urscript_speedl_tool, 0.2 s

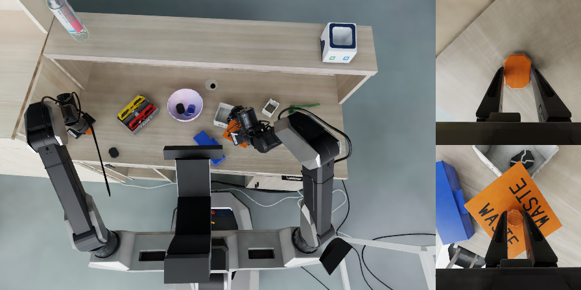R 77 898 339, -22 86 46, 90 0 43, 18. L -579 988 386, -20 96 18, 64 -1 77, 33. Camera 1002, -1 95 30, 100 1 0

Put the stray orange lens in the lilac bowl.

speedl(in_tool([0.151, 0.008, 0.123, 0.34, -0.02, -0.59]), a=5) # right
rq_move(255) # right
speedl(in_tool([0.000, 0.000, 0.000, 0.00, 0.00, 0.00]), a=5) # left
rq_move(255) # left
